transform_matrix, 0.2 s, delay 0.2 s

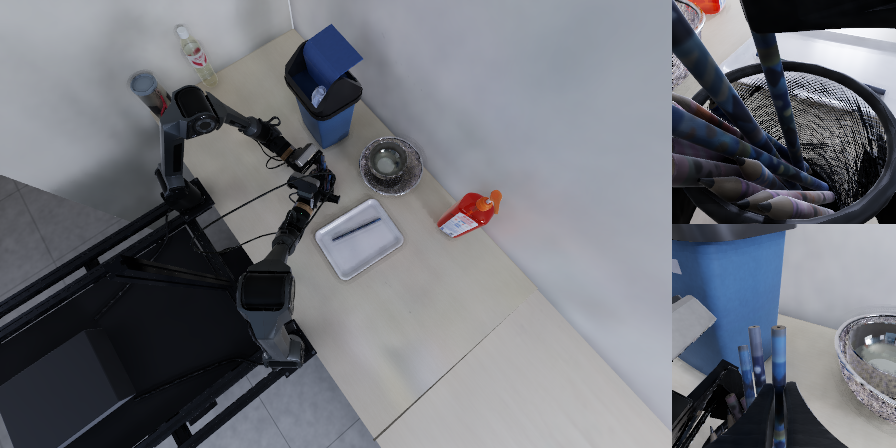R 382 50 152, 85 48 -22, 49 -87 2, 7. L 373 64 67, 23 -88 -41, -97 -26 0, 86. Camera 191 -265 911, 16 21 -97, 79 -61 0
right matrix: 0.183 0.493 0.851 0.382 0.120 -0.870 0.478 0.050 0.976 0.015 -0.218 0.152; gripper: 0.007
left matrix: 0.108 -0.967 0.231 0.373 -0.400 -0.255 -0.880 0.064 0.910 0.003 -0.414 0.067; gripper: 0.086

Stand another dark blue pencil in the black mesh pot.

right matrix: 0.174 0.494 0.852 0.383 0.109 -0.870 0.481 0.051 0.979 0.009 -0.206 0.156; gripper: 0.000
left matrix: 0.108 -0.967 0.232 0.373 -0.398 -0.256 -0.881 0.064 0.911 0.003 -0.412 0.067; gripper: 0.070
